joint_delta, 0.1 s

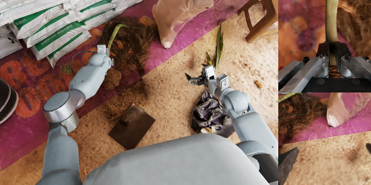R joints -94 54 38 106 27 -18 -13, 425 -336 229, 79 21 -58, 26 -96 2, 101. L joints 12 -82 56 -29 -87 29 -16, 646 93 36, 40 -7 -91, -18 -98 -1, 8. Camera 110 21 1199, 25 -6 -97, -23 -97 0

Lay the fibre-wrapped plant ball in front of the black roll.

L499504499494499501499492
